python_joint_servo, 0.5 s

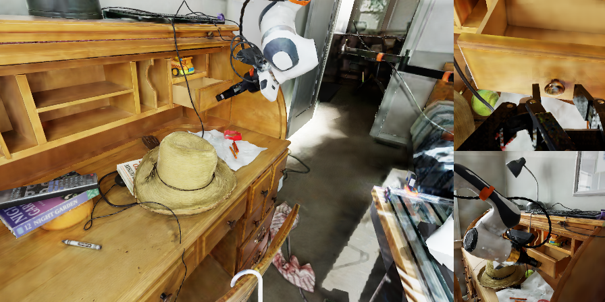R joints -22 25 -9 -110 124 154 44, 651 -354 195, 84 -10 -53, -12 -99 0, 38. Camera 385 461 439, 24 -84 -48, -95 -31 6
arm.servo_j([-0.387, 0.443, -0.152, -1.926, 2.162, 2.695, 0.762])
arm.gripper.move(0.038)

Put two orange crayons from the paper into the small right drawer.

arm.servo_j([-0.382, 0.451, -0.151, -1.914, 2.141, 2.702, 0.776])
arm.gripper.move(0.040)
